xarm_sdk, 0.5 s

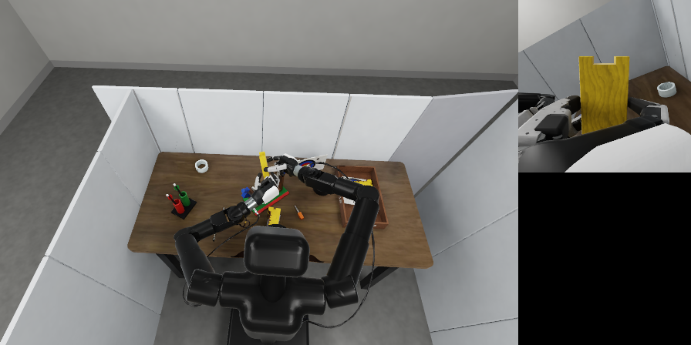R 547 12 253, -6 100 -7, 91 2 -42, 55, tips -6 102 187, -5 177 181, -14 122 115, -33 124 111, -52 127 109. L 515 13 225, 100 8 -1, 8 -99 13, 38, tips 10 113 182, 8 170 178, 17 124 115, 36 124 110, 55 128 108. Camera -186 30 1253, 57 1 -82, 1 -100 -1
right.set_servo_cartesian([547.1, 12.4, 253.2, -99.2, -64.7, 11.6])
right.set_gripper_position(449)
right.move_thumb(-5.5, 102.4, 186.6)
right.move_index(-4.7, 176.7, 181.1)
right.move_middle(-14.1, 122.1, 114.6)
right.move_ring(-33.3, 124.2, 111.3)
right.move_little(-52.1, 127.2, 108.7)
left.set_servo_cartesian([514.8, 13.1, 225.2, 95.4, -82.3, 89.1])
left.set_gripper_position(311)
left.move_thumb(9.5, 112.8, 182.1)
left.move_index(7.7, 170.3, 177.6)
left.move_middle(17.2, 123.8, 114.5)
left.move_ring(35.6, 123.9, 110.1)
left.move_little(55.0, 127.6, 107.9)

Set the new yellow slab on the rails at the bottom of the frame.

right.set_servo_cartesian([547.1, 12.7, 255.9, -97.9, -65.1, 10.6])
right.set_gripper_position(54)
right.move_index(-4.7, 176.8, 181.1)
left.set_servo_cartesian([469.8, 11.6, 229.7, 98.8, -77.9, 86.2])
left.set_gripper_position(374)
left.move_thumb(9.5, 113.6, 181.9)
left.move_index(7.7, 169.7, 177.4)
